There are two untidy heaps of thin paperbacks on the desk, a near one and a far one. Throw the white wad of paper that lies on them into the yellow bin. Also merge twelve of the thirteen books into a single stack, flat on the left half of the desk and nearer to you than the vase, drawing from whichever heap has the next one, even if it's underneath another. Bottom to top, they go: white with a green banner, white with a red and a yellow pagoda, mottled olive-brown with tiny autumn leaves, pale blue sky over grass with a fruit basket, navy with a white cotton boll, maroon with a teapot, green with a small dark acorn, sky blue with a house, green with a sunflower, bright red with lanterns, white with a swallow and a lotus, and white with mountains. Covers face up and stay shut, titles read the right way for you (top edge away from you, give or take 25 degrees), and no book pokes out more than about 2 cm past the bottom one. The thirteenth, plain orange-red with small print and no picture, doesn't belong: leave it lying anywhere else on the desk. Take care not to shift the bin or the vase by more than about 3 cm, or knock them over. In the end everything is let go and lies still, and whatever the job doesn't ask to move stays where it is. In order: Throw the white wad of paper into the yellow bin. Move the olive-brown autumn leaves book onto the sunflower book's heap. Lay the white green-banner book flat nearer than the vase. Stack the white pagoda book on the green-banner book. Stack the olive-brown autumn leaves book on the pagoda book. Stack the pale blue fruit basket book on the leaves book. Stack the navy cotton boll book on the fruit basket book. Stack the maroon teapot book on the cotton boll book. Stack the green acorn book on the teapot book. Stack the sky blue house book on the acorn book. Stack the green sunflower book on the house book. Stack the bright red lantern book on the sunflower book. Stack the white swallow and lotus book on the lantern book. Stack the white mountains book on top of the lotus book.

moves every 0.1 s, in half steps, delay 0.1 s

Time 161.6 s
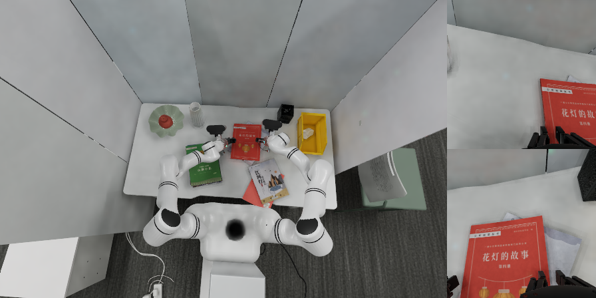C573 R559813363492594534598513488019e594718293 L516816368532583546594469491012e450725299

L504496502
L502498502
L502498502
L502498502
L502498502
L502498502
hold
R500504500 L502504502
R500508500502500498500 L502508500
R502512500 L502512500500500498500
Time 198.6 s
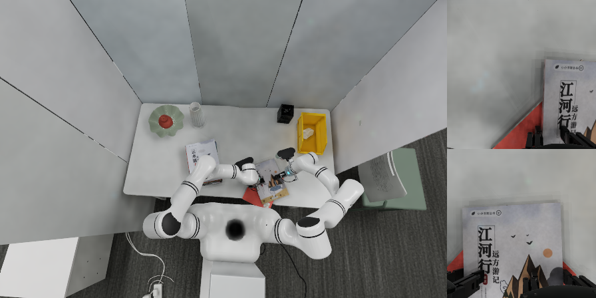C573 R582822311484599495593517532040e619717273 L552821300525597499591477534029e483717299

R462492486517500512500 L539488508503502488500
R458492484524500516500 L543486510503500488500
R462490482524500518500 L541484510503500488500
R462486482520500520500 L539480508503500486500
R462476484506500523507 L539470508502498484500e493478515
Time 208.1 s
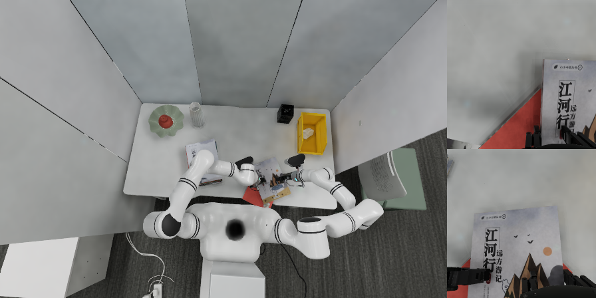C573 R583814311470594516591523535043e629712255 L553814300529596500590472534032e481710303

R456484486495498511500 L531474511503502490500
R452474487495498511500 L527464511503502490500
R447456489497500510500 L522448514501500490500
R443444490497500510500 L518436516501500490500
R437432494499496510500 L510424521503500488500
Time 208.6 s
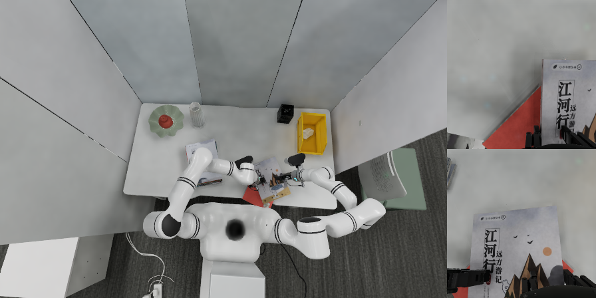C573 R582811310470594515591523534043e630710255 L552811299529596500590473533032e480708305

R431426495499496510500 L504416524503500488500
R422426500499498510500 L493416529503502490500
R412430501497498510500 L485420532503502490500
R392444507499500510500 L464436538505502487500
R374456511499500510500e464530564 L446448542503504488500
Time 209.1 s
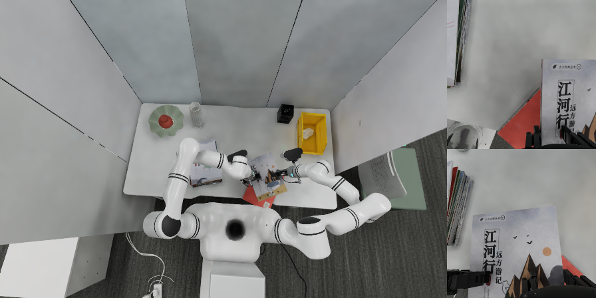C573 R571795313471594516592523531043e630705262 L542795302529596499591472531032e467698311

R357472515501498510500e445550576 L428466546503504490500
R349484516501498510500 L422478546503502490500e385504492
R345486516501496510500 L418484543501502490500e384510482
R343484518501498512500 L416484545501502490500
R343484516501498512500 L416484543501502490500
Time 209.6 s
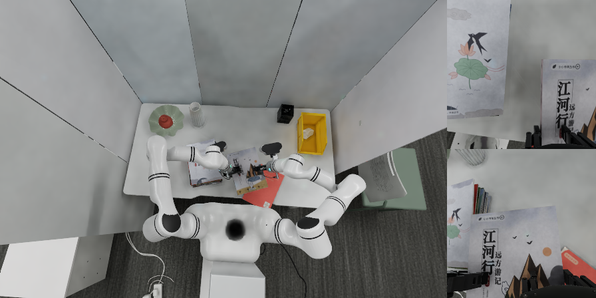C573 R546792319473595517594522525043e616713280 L516791310530595497593471525032e441695310

R345484516499498512500e392538561 L420484542503502490500
R347484516501498510500e385534552 L420482540503502490500
R347484514501500510500 L420484540501502490500e420500450
R346484512501498510500 L420486542501500490500e430504449
R346482510499498512500 L419488536501500492500
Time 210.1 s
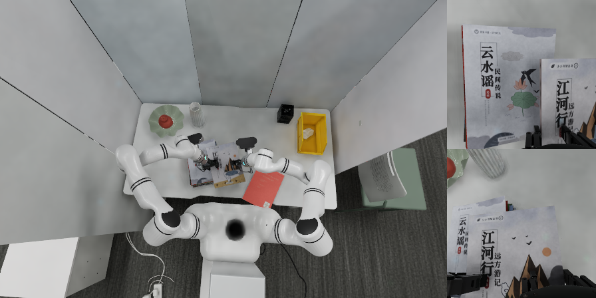C573 R519792326475595520596522519043e591719294 L489791319531595496594470518032e419693300

R354482507499496512500 L427488532501500492500
R362484506501498512500 L437490531501500492500
R380490502501498512500 L454496525499500492500
R393494499499496512500 L468500519499500492500
R417500494499496512500 L491506513501500492500
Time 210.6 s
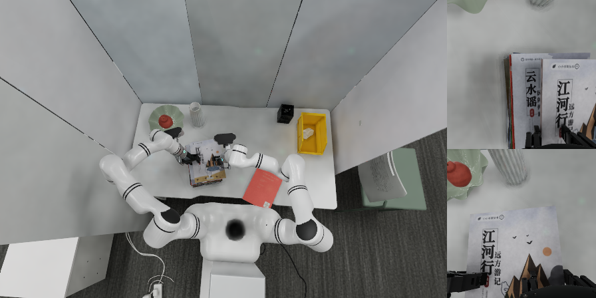C573 R498793331475595521596521516043e569717298 L467791325531595495594470516032e410692292

R431506491499496512500 L507510507501498492500
R447510489499494512500 L522514504501498492500
R453510489501494512500e494494503 L529518505501500492500
R457510488499496512500e498492504 L533518505501500492500
R457506490499496512500 L533516507501500492500
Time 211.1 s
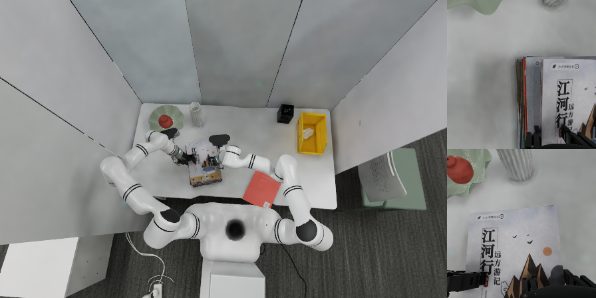C573 R492799332476595520596521516043e562717297 L462797326531595494594470516032e409696290

R457496490499496514500 L531506507501500492500
R454490487499496514500 L530496503501500492500e502516498
R457486488499496512500 L531492505503500492500e500512496
R457484488499496512500 L532492503501500492500
R456484486499496512500 L532490503501500492500
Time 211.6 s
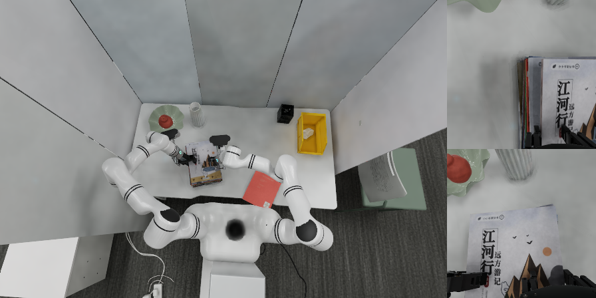C573 R492801332475595521596522516043e562717297 L461800327531595494594470516032e410699290

R456484486499496512500 L533490505501500492500
R456484486499496512500 L533490505501500492500
R456484486499496512500 L533490505501500492500
R471486489499494512500 L522488502501500492500
R483488494499494512500 L512488501501500492500
R496492498499498510500 L504486500501500492500
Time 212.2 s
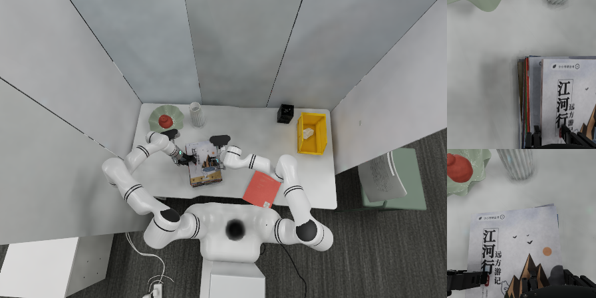C573 R492801332474594520596523517043e564717298 L461799326532595494594470516032e410698290

R506496499501498508500 L494488499501500494500
R510484501 L488478497
R517472504e526474515 L485468495
R543456512500502500514e546466519 L473452495
R566440517 L461440494
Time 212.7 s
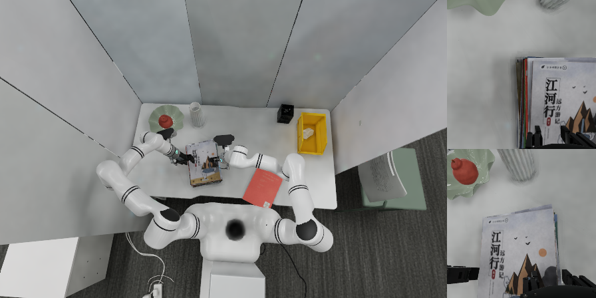C573 R494796331469593520594528519042e571716299 L460793326535593495593466516030e407695287

R587452521500502500495 L459448494
R595470520500502498487 L463464494
R572482515500504498491 L473478493
R545488509 L481486496
R519494504 L492494497
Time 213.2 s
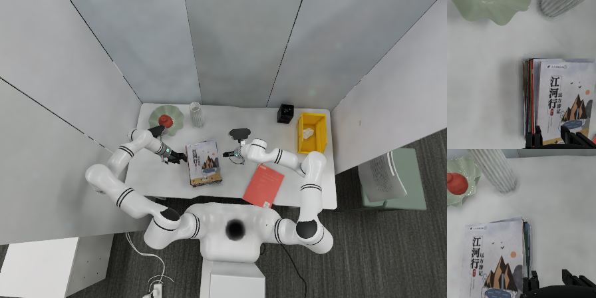C573 R512787335470593520595527518040e586710300 L452784325535594495593466516030e403688283

R508498503 L496498498
Re502508496
Re502510496
hold
hold
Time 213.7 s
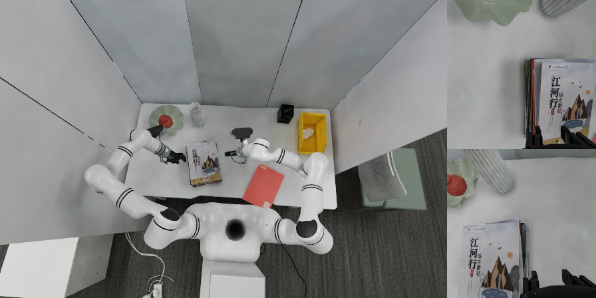C573 R514787336470593520595527518040e588711299 L451783325535594495593466516030e403688283

hold
hold
hold
hold
hold
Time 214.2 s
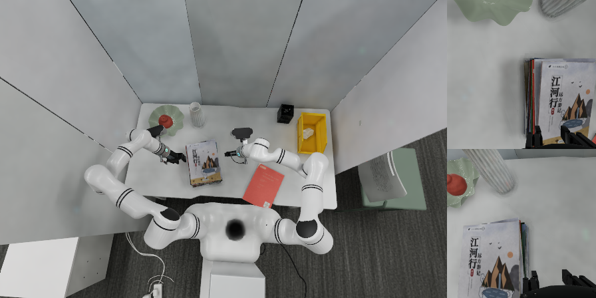C573 R514787335469593520595527518040e588711299 L451783325535594495593466516030e403688283

hold
hold
hold
hold
hold
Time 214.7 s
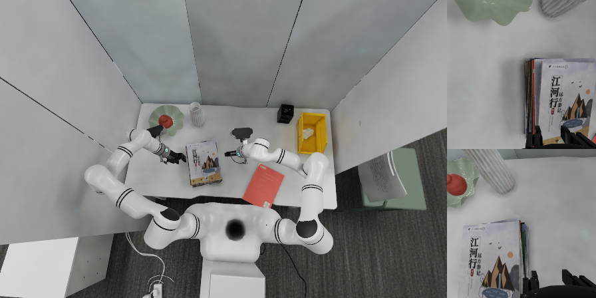C573 R514787335469593520595527518040e588711299 L451783325535594495593466516030e403688283

hold
hold
hold
hold
hold
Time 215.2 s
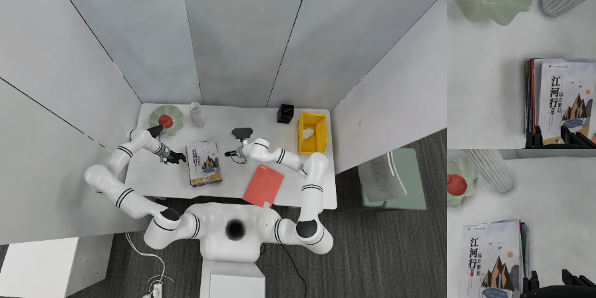C573 R514787335469593520595527518040e588711299 L451783325535594495593466516030e403688283

done
